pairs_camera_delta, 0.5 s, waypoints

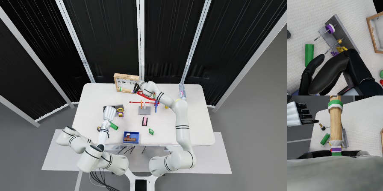R -72 -29 1196, -75 52 41, -1 -62 79, 19, tips -14 99 105, -32 119 133, -29 87 77, -41 86 60, -60 81 54. L -260 122 1191, -9 8 99, 47 -87 11, 44, tips 19 90 117, 42 126 140, 36 84 80, 49 85 63, 64 81 53. Camera 1255, -1 -56 -83

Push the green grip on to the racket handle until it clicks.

R: position x=+0 y=+0 z=+0 rotation rx=+0.1 ry=+0.0 rz=+0.0 grip=-19 thumb thumb_x=+0 thumb_y=+0 thumb_z=+1 index index_x=+0 index_y=-1 index_z=+0 | L: position x=-11 y=+94 z=+54 rotation rx=-17.9 ry=+12.7 rz=-1.9 grip=+6 thumb thumb_x=+0 thumb_y=+0 thumb_z=-1 little little_x=+0 little_y=+0 little_z=+0
